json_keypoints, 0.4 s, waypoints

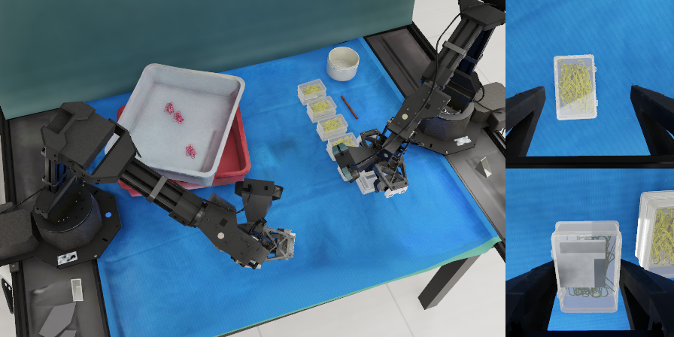R -128 -209 62, 10 2 -99, 99 2 10, 41. L -197 98 93, 47 -28 -84, -46 -88 3, 66. Camera -646 269 1039, 54 -19 -82, -32 -95 1
{"right": {"points": [-140.1, -211.2, 181.1, -158.6, -209.6, 58.7, -97.8, -208.2, 64.8]}, "left": {"points": [-252.8, 131.1, 193.4, -216.8, 60.0, 94.0, -177.0, 135.9, 91.1]}}

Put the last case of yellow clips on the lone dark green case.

{"right": {"points": [-137.5, -210.2, 179.0, -150.2, -208.5, 57.0, -99.9, -207.9, 62.3]}, "left": {"points": [-252.9, 137.8, 173.3, -211.5, 69.9, 73.6, -173.6, 148.0, 73.9]}}
